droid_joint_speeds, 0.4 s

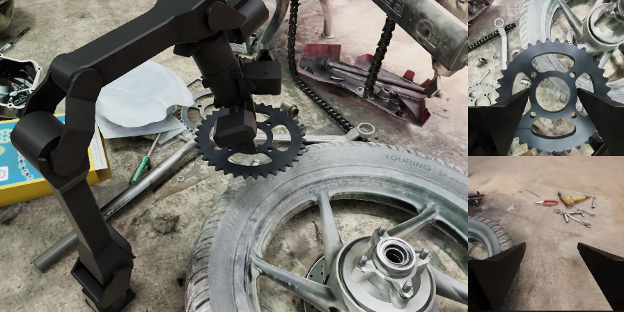R joints 0 70 74 -45 -1 0, 351 -396 274, 75 2 -66, 1 -100 -2, 86. L joints -4 89 93 -79 17 47, 308 329 223, 22 -30 -93, -80 -60 0, 74. Camera -117 22 695, 54 44 -71, 63 -78 -1

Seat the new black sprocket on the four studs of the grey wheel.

[0.00, 0.00, 0.00, 0.00, 0.00, 0.00, 0.00, -0.69, 0.28, 0.29, -0.19, 0.11, 0.52, 0.61]
